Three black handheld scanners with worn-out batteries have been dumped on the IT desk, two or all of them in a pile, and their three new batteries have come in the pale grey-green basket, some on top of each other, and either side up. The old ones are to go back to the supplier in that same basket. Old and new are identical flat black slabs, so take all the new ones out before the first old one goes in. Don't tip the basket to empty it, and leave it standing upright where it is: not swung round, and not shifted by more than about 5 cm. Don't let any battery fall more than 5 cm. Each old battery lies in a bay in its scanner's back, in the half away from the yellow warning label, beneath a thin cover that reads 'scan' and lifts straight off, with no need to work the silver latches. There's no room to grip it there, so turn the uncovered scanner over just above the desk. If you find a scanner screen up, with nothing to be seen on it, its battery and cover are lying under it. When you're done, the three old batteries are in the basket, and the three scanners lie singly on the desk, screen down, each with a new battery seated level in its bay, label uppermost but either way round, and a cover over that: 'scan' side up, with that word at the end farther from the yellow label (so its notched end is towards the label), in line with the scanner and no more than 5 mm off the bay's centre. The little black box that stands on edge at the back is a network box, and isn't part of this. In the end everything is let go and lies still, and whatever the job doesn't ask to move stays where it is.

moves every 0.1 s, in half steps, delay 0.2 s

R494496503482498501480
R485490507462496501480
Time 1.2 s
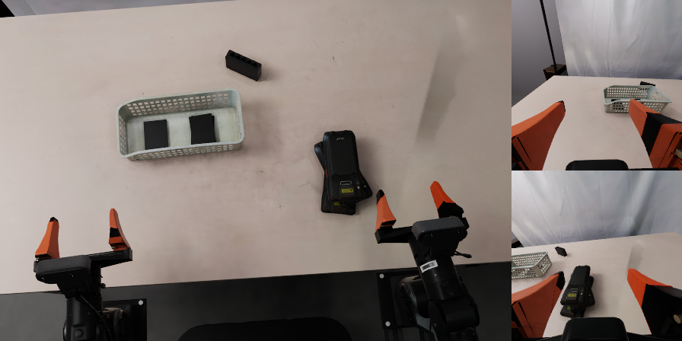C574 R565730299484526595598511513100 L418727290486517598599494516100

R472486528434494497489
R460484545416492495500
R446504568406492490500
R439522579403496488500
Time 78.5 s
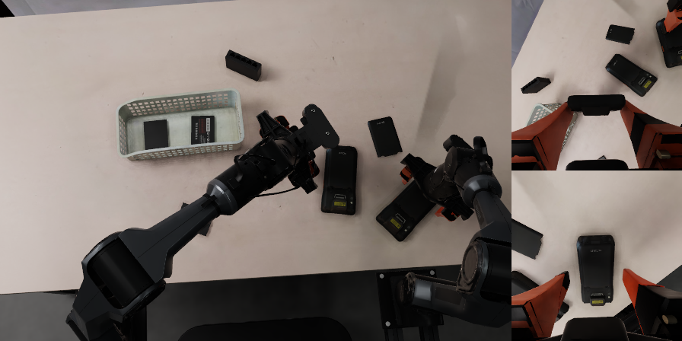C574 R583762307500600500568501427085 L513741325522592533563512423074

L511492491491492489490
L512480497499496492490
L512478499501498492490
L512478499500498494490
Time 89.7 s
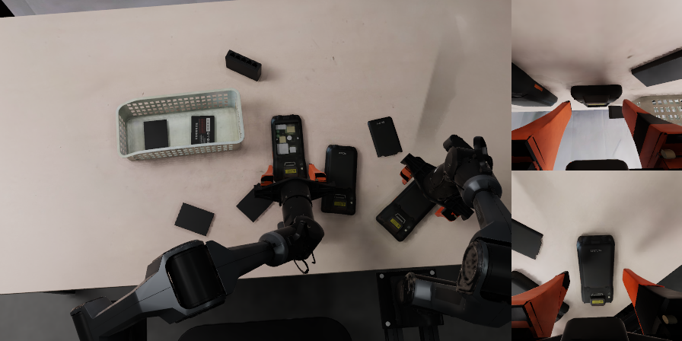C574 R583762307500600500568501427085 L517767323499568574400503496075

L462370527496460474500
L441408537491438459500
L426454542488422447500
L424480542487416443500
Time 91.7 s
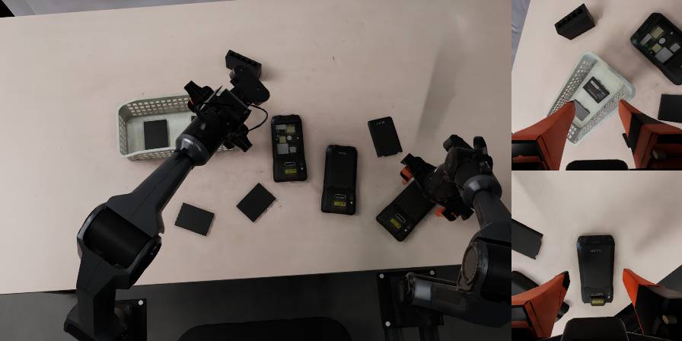C574 R583762307500600500568501427085 L473745344487595527579527445069

L462510519489410461500
L464534519487414465500
L477550514486440477500
L487554509489464489500
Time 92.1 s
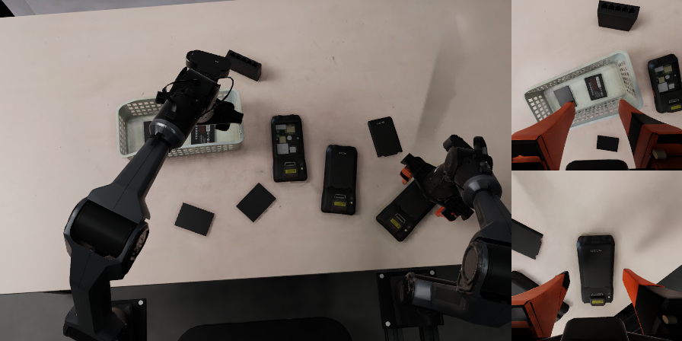C574 R583762307500600500568501427085 L466748346496598517599506490069

L497534508494484496500
L501514508500492498500
L501500508
L501494508
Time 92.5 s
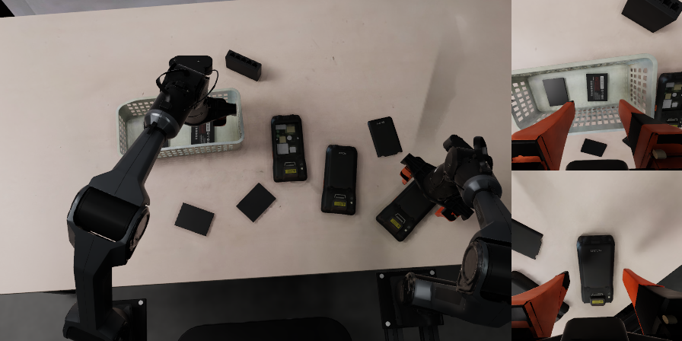C574 R583762307500600500568501427085 L464755346497599511600503504069

L501494508
L500494506
L500494506
L500496504
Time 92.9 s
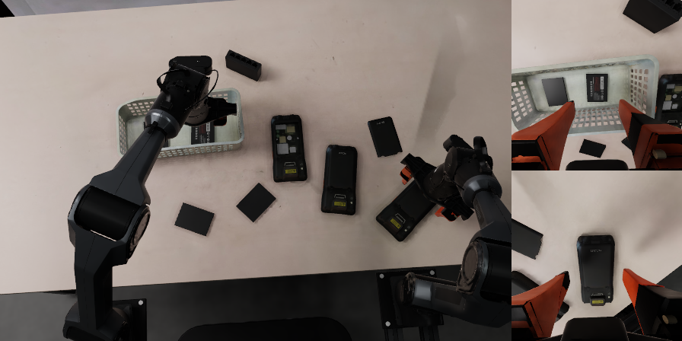C574 R583762307500600500568501427085 L464755346497599511600503505069

L500496504
L498496502
L498496502
hold
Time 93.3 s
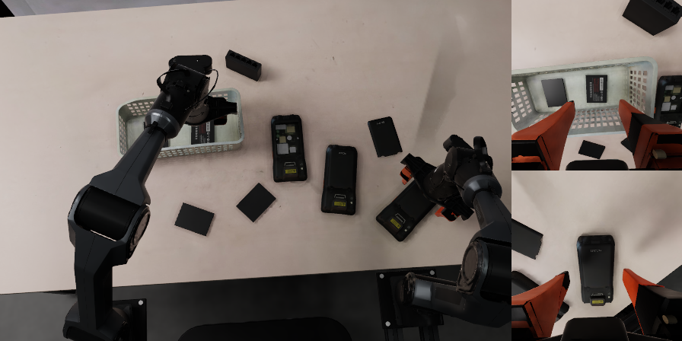C574 R583762307500600500568501427085 L464755346497599512600502506069

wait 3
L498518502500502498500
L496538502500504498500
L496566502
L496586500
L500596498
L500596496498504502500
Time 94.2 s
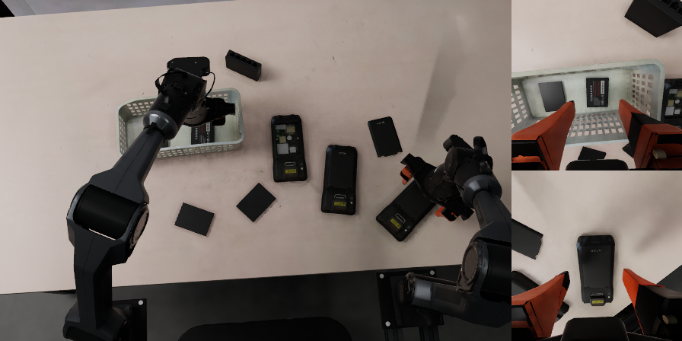C574 R583762307500600500568501427085 L464761347499599514600501506069

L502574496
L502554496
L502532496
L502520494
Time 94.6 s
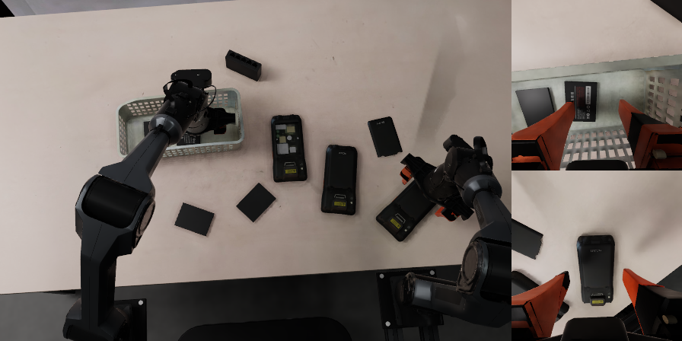C574 R583762307500600500568501427085 L464773348499599514600501506069

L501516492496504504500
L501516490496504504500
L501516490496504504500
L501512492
